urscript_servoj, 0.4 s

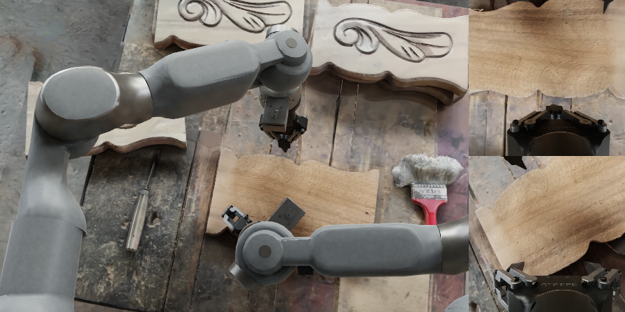R joints 3 63 -75 124 145 42 75, 307 -8 22, 27 8 -96, -49 -85 -21, 100. L joints -16 -79 77 -63 -2 -37 66, 489 -48 25, -19 -15 -97, -2 99 -15, 0. Camera 88 -11 1183, 30 5 -95, 17 -98 0
servoj([0.0555, 1.0925, -1.3146, 2.1578, 2.5249, 0.7365, 1.3142]) # right
rq_move(3) # right
servoj([-0.2790, -1.3801, 1.3460, -1.0971, -0.0332, -0.6381, 1.1548]) # left
rq_move(255) # left

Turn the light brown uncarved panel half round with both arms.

servoj([0.0403, 1.0940, -1.3245, 2.1396, 2.5174, 0.7281, 1.2969]) # right
rq_move(2) # right
servoj([-0.2621, -1.3814, 1.3499, -1.0913, -0.0153, -0.6352, 1.1377]) # left
